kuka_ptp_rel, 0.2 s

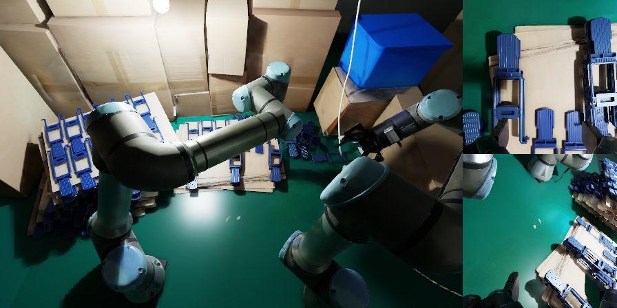R joints 50 -88 94 -54 -65 -10, 400 -330 306, -20 72 -67, 67 60 44, 70. L joints 42 -66 77 -102 -90 -47, 541 -79 207, 0 0 -100, 0 100 0, 75. Camera -108 13 992, 57 4 -82, 9 -100 2

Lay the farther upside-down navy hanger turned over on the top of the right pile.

R: GRIP(69.7)
L: PTP_REL {A1 0.67, A2 -1.05, A3 -0.45, A4 1.41, A5 0.07, A6 0.68}
L: GRIP(74.9)
